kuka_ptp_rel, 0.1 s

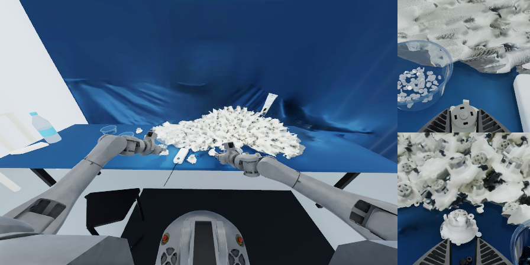R joints -50 -51 -44 -115 67 -29 -33, 495 -108 46, 80 27 -54, 31 -95 -1, 26. L joints 58 44 7 -107 -55 61 11, 518 293 63, 72 -15 -67, -20 -98 0, 28. Base. Camera -120 23 589, 86 1 -51, 2 -100 0

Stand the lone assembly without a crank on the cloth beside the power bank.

R: PTP_REL {A1 0.09, A2 -0.30, A3 -0.32, A4 0.64, A5 -0.79, A6 0.42, A7 1.30}
R: GRIP(26.9)
L: GRIP(0.0)
